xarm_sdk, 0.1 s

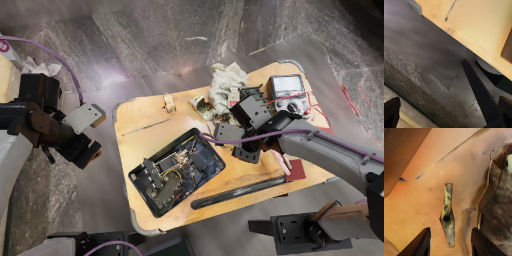R 239 -135 41, 10 18 -98, 93 -36 3, 35. L 258 276 159, 11 -11 -99, -69 -72 0, 88. Camera 53 21 798, 33 -3 -95, -9 -100 0
right.set_servo_cartesian([239.1, -135.1, 40.8, 178.4, -11.5, 69.0])
right.set_gripper_position(335)
left.set_servo_cartesian([258.0, 275.6, 159.4, 179.8, -9.3, -43.7])
left.set_gripper_position(839)

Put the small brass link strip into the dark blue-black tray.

right.set_servo_cartesian([231.9, -131.0, 30.9, 179.9, -11.1, 68.8])
right.set_gripper_position(332)
left.set_gripper_position(850)
